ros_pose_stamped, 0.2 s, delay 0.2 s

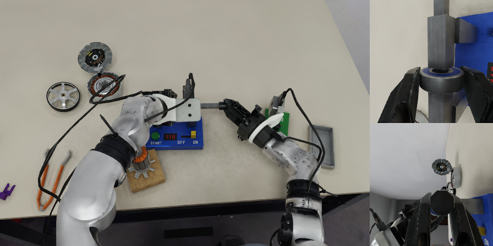R 408 -161 103, 88 48 0, -1 0 -100, 19. L 433 -39 104, 44 -46 -77, -80 19 -57, 42. Camera 60 31 687, 48 -12 -87, -25 -97 0
right_pose: {position: {x: 0.4078, y: -0.1609, z: 0.1033}, orientation: {x: -0.608, y: 0.364, z: -0.360, w: 0.607}}
right_gripper: {position: 0.0190}
left_pose: {position: {x: 0.4334, y: -0.0392, z: 0.1040}, orientation: {x: -0.539, y: 0.771, z: -0.335, w: 0.052}}
left_gripper: {position: 0.0417}

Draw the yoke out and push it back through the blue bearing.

right_pose: {position: {x: 0.4088, y: -0.1514, z: 0.1032}, orientation: {x: -0.608, y: 0.362, z: -0.362, w: 0.607}}
right_gripper: {position: 0.0146}
left_pose: {position: {x: 0.4331, y: -0.0393, z: 0.1039}, orientation: {x: -0.539, y: 0.771, z: -0.335, w: 0.052}}
left_gripper: {position: 0.0000}
